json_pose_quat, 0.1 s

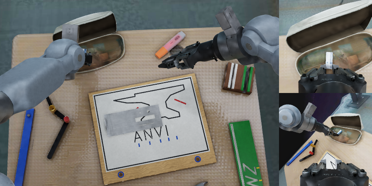R 519 -33 220, 3 77 -64, 67 -49 -56, 23. L 620 217 19, 34 -4 -94, -10 -100 0, 16. Camera 110 50 1324, 28 -1 -96, -4 -100 0
{"right": {"position": [0.519, -0.033, 0.220], "rotation": [0.390, -0.849, -0.318, -0.164], "gripper": 0.023}, "left": {"position": [0.620, 0.217, 0.019], "rotation": [0.010, 0.984, -0.049, 0.171], "gripper": 0.016}}

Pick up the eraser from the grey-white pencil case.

{"right": {"rotation": [0.390, -0.849, -0.318, -0.163], "gripper": 0.024}, "left": {"position": [0.622, 0.216, 0.045], "rotation": [0.011, 0.984, -0.049, 0.173], "gripper": 0.006}}
